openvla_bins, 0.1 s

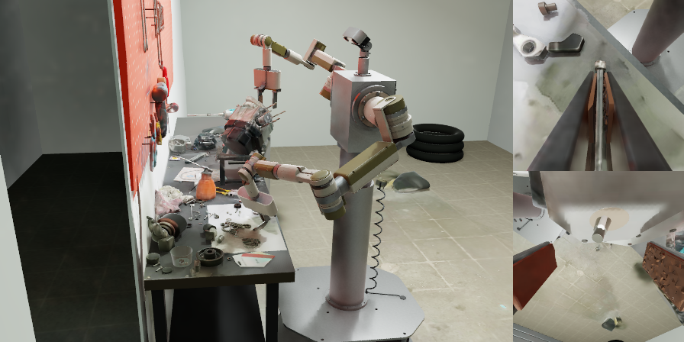R 53 -325 2367, 2 93 36, -74 -23 63, 84. L 38 191 1946, 27 59 76, 83 27 -49, 5. Camera 867, 0 -94 -34

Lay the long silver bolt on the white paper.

128 128 128 128 128 128 255 128 128 128 128 128 128 0
